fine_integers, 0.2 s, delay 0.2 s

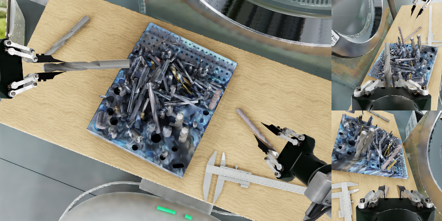R 395 -96 394, 42 57 -71, 90 -17 40, 26. L 357 285 514, 47 -52 -71, -88 -37 -31, 16. Camera 202 34 1221, 20 7 -98, 34 -94 0
39541,-9635,39446,-20059,-19362,-11380,2644,35678,28515,51373,22201,-16700,11202,1572

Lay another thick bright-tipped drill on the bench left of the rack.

39449,-9224,39822,-14896,-25844,-12276,2710,36715,30756,47083,23801,-14144,11250,0
